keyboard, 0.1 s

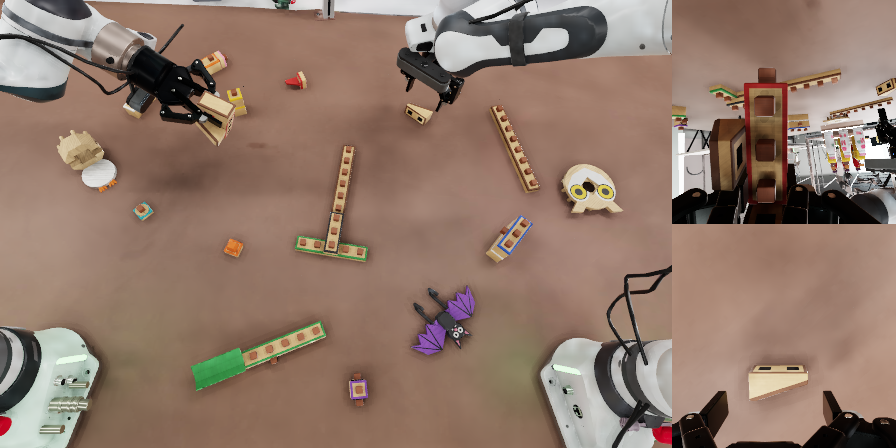R 242 722 623, 0 100 0, -77 -1 64, 85. L -211 602 469, 85 38 -36, 44 -13 89, 32. Camera 790, 3 93 37, 100 -3 0

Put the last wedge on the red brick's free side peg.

R> f1 L> x32
